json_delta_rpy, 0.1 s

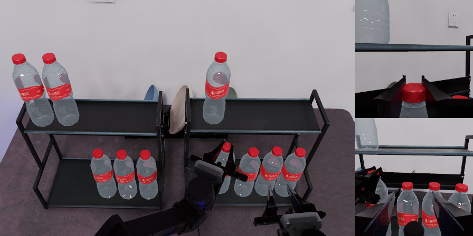R 320 -275 283, 99 11 4, 11 -99 0, 47. L 477 -159 270, 87 -41 28, -43 -90 0, 22. Camera -129 -7 1030, 68 0 -73, 0 -100 1

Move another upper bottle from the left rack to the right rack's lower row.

{"right": {"grip": 0.52}, "left": {"position": {"x": 1.3, "y": -1.2, "z": -7.3}, "grip": 0.11}}
